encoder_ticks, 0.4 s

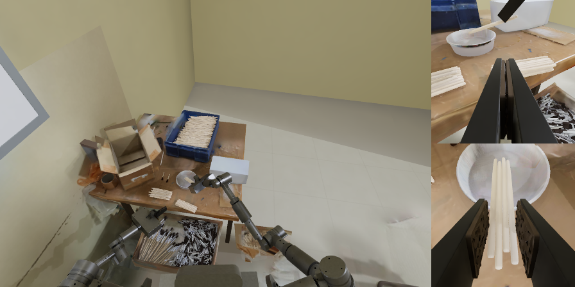R joints 154 -114 -85 -52 12 63 -8, 638 92 97, 51 43 -75, 64 -77 -1, 21. L joints 97 75 -60 -106 -3 0 -23, 461 261 96, 71 -66 -26, -68 -73 0, 0. Camera -118 -5 1234, 70 -3 -71, -3 -100 2
3795,748,1083,1452,2182,2767,1958,21,3154,2900,1366,846,2009,2045,1784,0

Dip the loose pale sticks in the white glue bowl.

3801,749,1082,1464,2180,2757,1956,16,3154,2900,1366,846,2009,2045,1784,0
